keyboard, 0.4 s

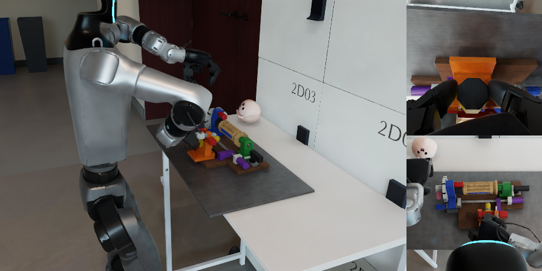R -26 452 973, 54 80 26, -44 1 90, 33, tips -16 64 128, -16 105 125, -50 44 59. L 5 337 1172, 20 98 -6, 95 -18 25, 31, tips 10 63 124, 11 102 130, 46 41 54. Camera 514, 0 40 92, 100 -1 0

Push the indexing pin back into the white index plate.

R> x33 L> a7 r5 w7 i1 e2 z6
